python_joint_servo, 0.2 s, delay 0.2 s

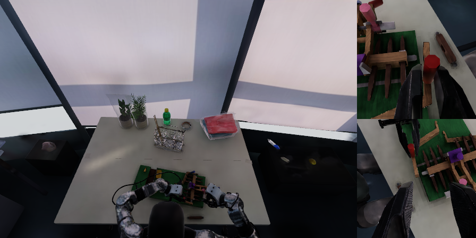R joints 12 -78 -47 -40 55 64 64, 197 -173 191, 35 62 -71, 86 -50 -1, 37. L joints -57 37 -59 -3 -37 24 -52, 217 -72 89, -25 -82 -52, -96 29 1, 12. Camera -104 -17 1073, 69 -1 -73, 2 -100 3
right.servo_j([0.214, -1.356, -0.817, -0.698, 0.965, 1.122, 1.111])
right.gripper.move(0.037)
left.servo_j([-1.001, 0.637, -1.036, -0.044, -0.650, 0.410, -0.900])
left.gripper.move(0.012)

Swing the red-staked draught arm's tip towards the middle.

right.gripper.move(0.038)
left.servo_j([-0.909, 0.700, -1.030, -0.200, -0.659, 0.468, -0.753])
left.gripper.move(0.000)
